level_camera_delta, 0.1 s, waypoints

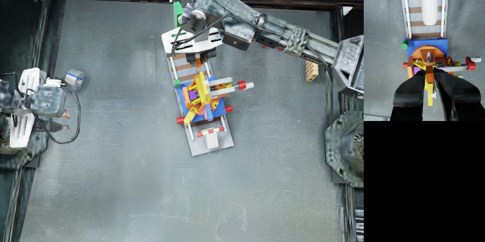R 42 758 334, 0 100 0, 97 0 23, 9. L -242 722 182, 51 86 -4, 6 1 100, 16. Camera 948, 1 97 25, 100 -1 0

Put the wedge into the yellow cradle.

R502498501501500500491 L506506499500497503501
